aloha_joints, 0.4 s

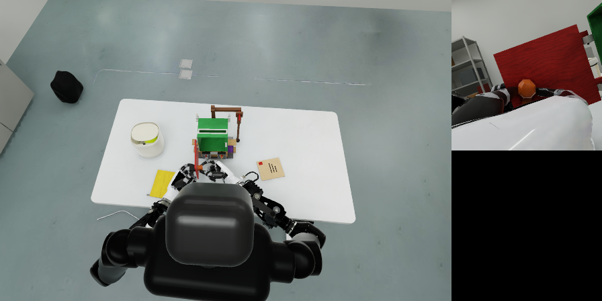R joints 22 -10 34 97 -53 -12 -10, 358 80 103, 5 96 29, 94 5 -33, 20, tips -25 136 200, -32 174 214, -39 127 163, -60 130 156, -82 134 150. L joints 13 11 -60 -93 37 -3 -19, 353 115 105, 40 -61 68, 90 10 -43, 33, tips 28 112 189, 30 181 200, 37 127 148, 58 132 141, 79 136 135. Camera -81 -48 1099, 47 2 -88, 4 -100 -1
[0.223, 0.191, -1.042, -1.622, 0.653, -0.059, -0.333, 0.36, 0.028, 0.112, 0.189, 0.030, 0.181, 0.200, 0.037, 0.127, 0.148, 0.058, 0.132, 0.141, 0.079, 0.136, 0.135, 0.384, -0.168, 0.598, 1.691, -0.922, -0.218, -0.183, 0.21, -0.025, 0.136, 0.200, -0.032, 0.174, 0.214, -0.039, 0.127, 0.163, -0.060, 0.130, 0.156, -0.082, 0.134, 0.150]

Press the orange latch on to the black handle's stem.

[0.171, 0.161, -1.027, -1.481, 0.738, -0.160, -0.487, 0.18, 0.028, 0.112, 0.189, 0.030, 0.181, 0.200, 0.037, 0.127, 0.148, 0.058, 0.132, 0.141, 0.079, 0.136, 0.135, 0.403, -0.173, 0.624, 1.759, -0.846, -0.253, -0.329, 0.02, -0.025, 0.136, 0.200, -0.032, 0.175, 0.214, -0.039, 0.127, 0.163, -0.060, 0.130, 0.156, -0.082, 0.134, 0.150]
